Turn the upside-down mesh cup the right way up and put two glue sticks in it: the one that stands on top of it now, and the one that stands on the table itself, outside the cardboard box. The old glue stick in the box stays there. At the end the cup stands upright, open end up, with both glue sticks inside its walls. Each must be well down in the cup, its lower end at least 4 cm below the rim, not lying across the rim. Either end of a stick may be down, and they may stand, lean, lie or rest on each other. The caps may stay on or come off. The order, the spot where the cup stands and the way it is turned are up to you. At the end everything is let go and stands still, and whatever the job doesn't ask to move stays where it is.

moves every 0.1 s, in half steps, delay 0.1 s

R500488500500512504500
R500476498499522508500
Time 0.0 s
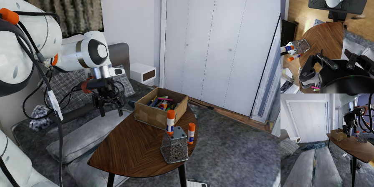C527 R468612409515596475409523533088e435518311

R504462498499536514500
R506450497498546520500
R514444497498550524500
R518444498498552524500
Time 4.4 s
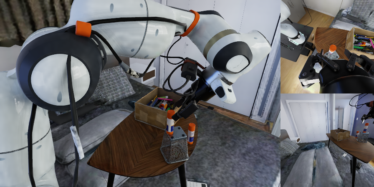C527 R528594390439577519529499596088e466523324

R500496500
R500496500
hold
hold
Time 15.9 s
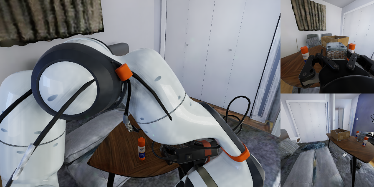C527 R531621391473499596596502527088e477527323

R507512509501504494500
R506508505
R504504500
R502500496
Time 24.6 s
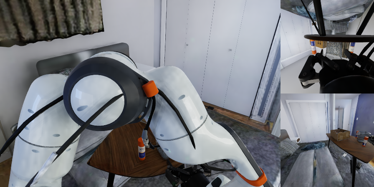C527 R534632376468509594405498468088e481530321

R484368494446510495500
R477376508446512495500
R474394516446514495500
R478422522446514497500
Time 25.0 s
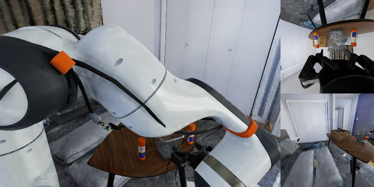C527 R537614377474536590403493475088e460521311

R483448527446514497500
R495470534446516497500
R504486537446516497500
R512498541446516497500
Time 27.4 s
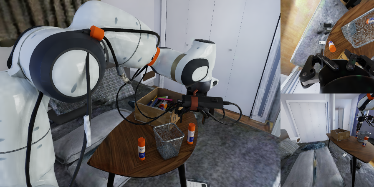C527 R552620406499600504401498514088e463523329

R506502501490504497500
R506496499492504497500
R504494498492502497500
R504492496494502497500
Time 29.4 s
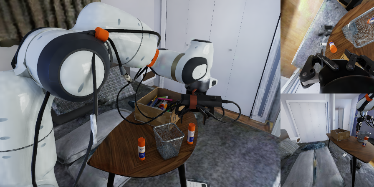C527 R553620406500600500401500516084e464524330

R500536498500500500460
R500530500502500500460
R502518500502500498460
R502508502504500496460
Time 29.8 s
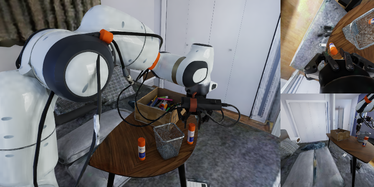C527 R553624406499600498401499516043e465525331

R502504502504500496460
R502504502504500496468
R500480500502498498473
R496454498502496498473
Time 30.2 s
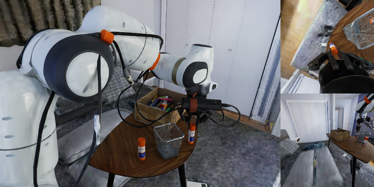C527 R553624406500600499401500516028e465525331

R496412498502494500473
R494372495502492500490
R481346486500486502490
R470336477500480502490
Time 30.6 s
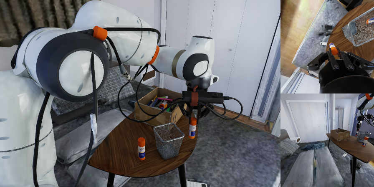C527 R554611407501600500401501514028e462523328

R444358458500468502490
R421382442500458504490
R408426433500454504490
R406460433500456504490
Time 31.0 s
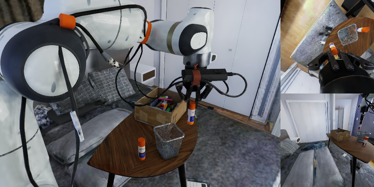C527 R547592401502600500400502497028e454520322

R410486437500460504490
R428498453500472504490
R436502458502476504490
R445502465502478504490
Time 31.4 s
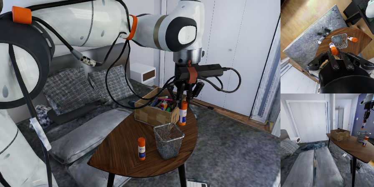C527 R537590394502600499402502482028e446518315

R451502467502478504490
R457500472502480504490
R460498478504484502490
R464498480504486502490
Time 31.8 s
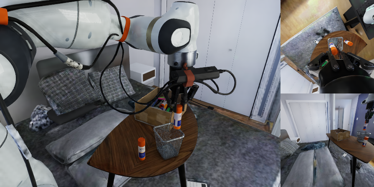C527 R533591390501600499404501473028e441518311

R471496487504488502490
R475498490504488502490
R477500490504488502490
R475504490504486502490
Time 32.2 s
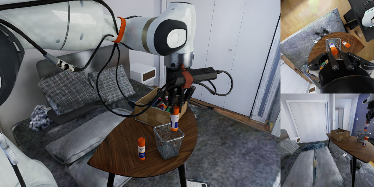C527 R530592388501600498405500469028e439518309

R477502492504488502490
R480500494504492502490
R486498499504494500490
R490496501504496500490
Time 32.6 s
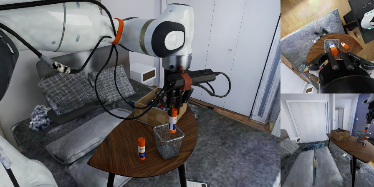C527 R528593387500600498406500466028e438518308

R492496501504496500490
R492496501504496500490
R492496501
R494496501
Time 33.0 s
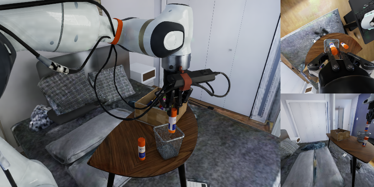C527 R528592386501600498406500465028e437518307

R494498503
R498500504
hold
hold
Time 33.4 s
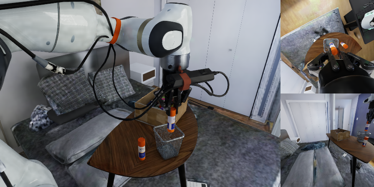C527 R527592387501600500407500464028e436518307

hold
hold
hold
hold
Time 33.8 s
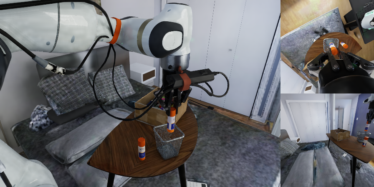C527 R527592387500600500407500464028e436518307

hold
hold
hold
hold
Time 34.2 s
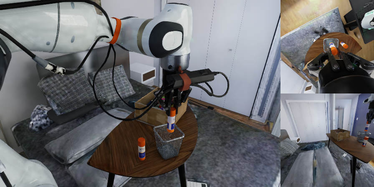C527 R527592387500600500407500464028e437518307

hold
R500530502500498500490
R500560504
R498560502
R496574502
R494580501
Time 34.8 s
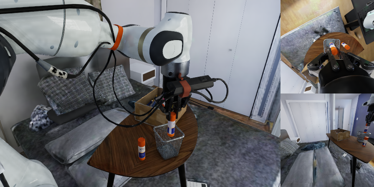C527 R528600387500600500407500464028e437518308

R494586501
R494566499
R494558499
R494548499
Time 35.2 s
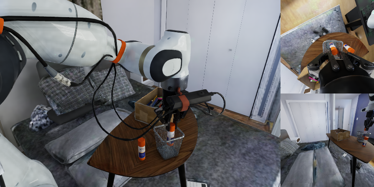C527 R528611387500600500407500464028e439518309

R494544501
R494542501
R494536501
R496526502
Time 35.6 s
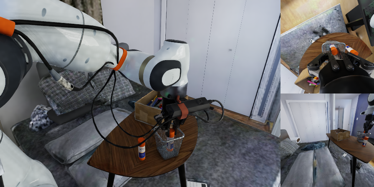C527 R527617387500600500407500464028e440518310

R496522502
R496518502
R496520502
R496520502
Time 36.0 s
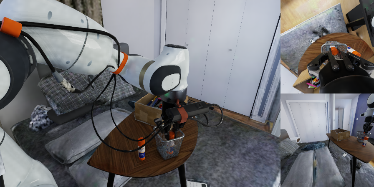C527 R528620387500600500407500464028e441518311

R496520502
R496516502
R494510501
R494506501
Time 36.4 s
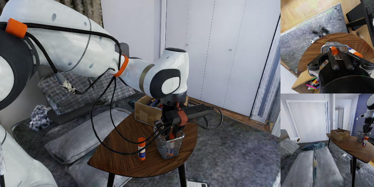C527 R528623387500600500407500464028e442518311

R496502504
R496502504
R496502504
R496502502
hold
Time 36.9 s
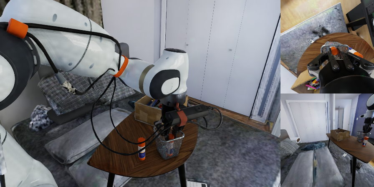C527 R527623387500600500407500464028e442518311

hold
hold
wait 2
R500498500500498500514
R500498500500498500510
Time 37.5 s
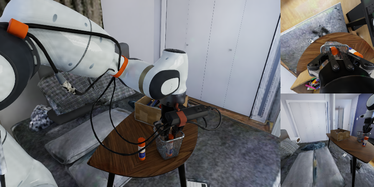C527 R527623387500600500407500463028e442518311

R500498500500498500510
hold
R500476500
R500456500
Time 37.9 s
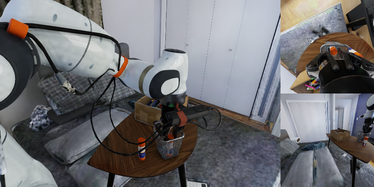C527 R527623387500600500407500463038e441518311

R490420499
R480392494
R449406489
R423432486
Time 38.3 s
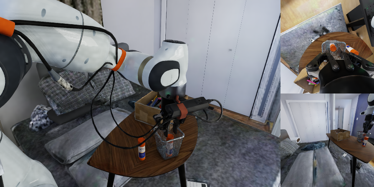C527 R526612388501600501408502462038e438518308

R411462483
R401486482496504502500
R398500478496506502500
R400504476496506502500
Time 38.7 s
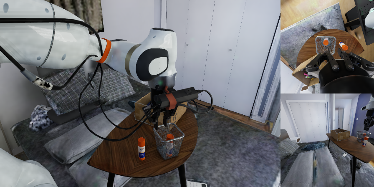C527 R514608388500600502408501460038e431519302

R424504477496506502500
R438512476496508500500
R450518479496508500500
R456524482496508500500
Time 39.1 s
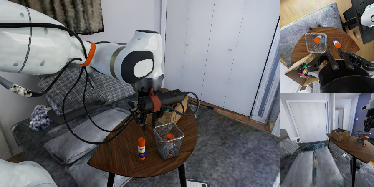C527 R505609387500600501408500460038e426520297

R461524484496506500500
R469520489498506498500
R479514492498506498500
R486512495500506498500
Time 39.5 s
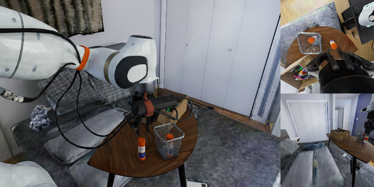C527 R500612385499600500408499460038e424521295

R490514495500506496500
R492518495500506496500
R490520495498506498500
R490518497498506498500
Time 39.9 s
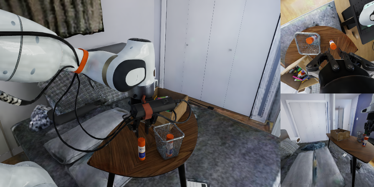C527 R499615385499600501408499460038e424521295

R492510497498506498500
R494506499498506498500
R496502500498506498500
R496502500498506496500
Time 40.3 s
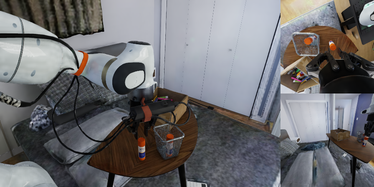C527 R499616385499600501408499460038e424521295

R496502500498506496500
R496502500498506498500
R498500498498506498500
R500500496
R503500494
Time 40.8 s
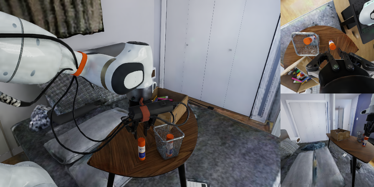C527 R498616385499600500407499463038e423521295

R503500494
R504498496
R504498496
R504500496
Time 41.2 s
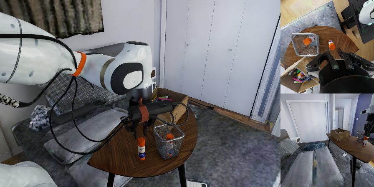C527 R498616385499600501407500463038e423522294

R504500496
hold
hold
hold
